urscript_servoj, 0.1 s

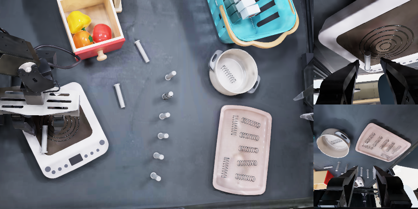R joints 15 -42 50 2 53 -2, -71 -239 175, -14 45 -88, -96 -29 0, 32. L joints 0 -18 64 -37 49 -63, -107 292 55, -46 -1 -89, -4 -100 3, 34. Camera -120 202 715, 10 -22 -97, -3 -97 22
servoj([0.2589, -0.7356, 0.8770, 0.0332, 0.9175, -0.0420]) # right
rq_move(119) # right
servoj([-0.0031, -0.3215, 1.1181, -0.6491, 0.8608, -1.0916]) # left
rq_move(111) # left

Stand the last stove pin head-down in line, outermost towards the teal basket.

servoj([-0.0053, -0.2986, 1.1488, -0.6721, 0.8252, -1.0610]) # left
rq_move(110) # left
